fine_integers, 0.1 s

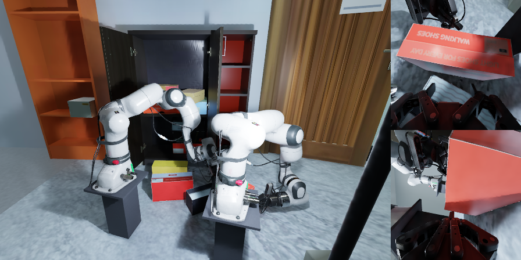R 220 -417 139, -36 93 -6, 23 2 -97, 0. L 313 -234 147, -22 -39 -89, -92 39 6, 88. Camera -730 -333 921, 91 26 -33, 27 -96 1
21989,-41669,13903,-15656,-4769,1161,32,31285,-23374,14669,15101,-22454,2873,8833

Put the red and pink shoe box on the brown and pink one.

21875,-41196,14229,-15575,-5112,1081,28,31252,-24354,14539,13843,-23068,3468,8771
